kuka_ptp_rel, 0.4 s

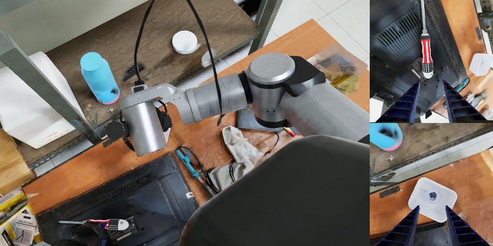R joints -71 -24 72 -79 -46 81 7, 436 -53 106, 35 -14 -93, -39 -92 -1, 50. L joints 7 50 -10 -140 46 81 -1, 252 203 149, 30 -24 -93, 72 -58 38, 43. Camera 146 29 922, 28 -20 -94, -58 -82 0

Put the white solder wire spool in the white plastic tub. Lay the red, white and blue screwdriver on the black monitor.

END
